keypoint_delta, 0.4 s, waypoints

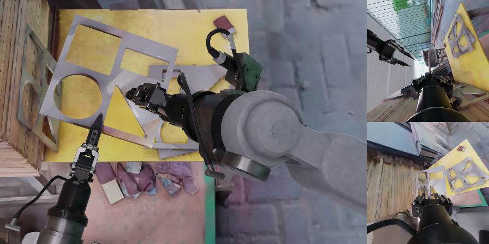R -79 763 325, -60 68 42, 69 70 -16, 34. L -150 834 317, 23 1 97, -22 97 5, 6. Camera 1069, 0 94 35, 100 0 0

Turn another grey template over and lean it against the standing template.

R476529506499496504505502503 L500501501496491500504506498
